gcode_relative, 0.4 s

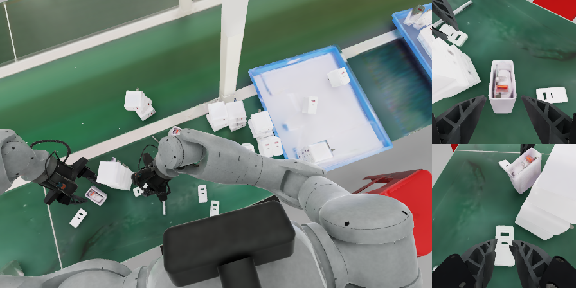R 239 197 31, -11 63 -77, 98 18 0, 23. L 264 353 46, -31 -26 -92, -65 76 0, 51. Camera 77 7 823, 30 -7 -95, -24 -97 0

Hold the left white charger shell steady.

T1 G91 G1 X0.0 Y0.0 Z0.0 A0.0 B0.0 C0.0 S18.1
T2 G91 G1 X0.3 Y-0.3 Z-0.1 A0.0 B0.0 C0.0 S14.7
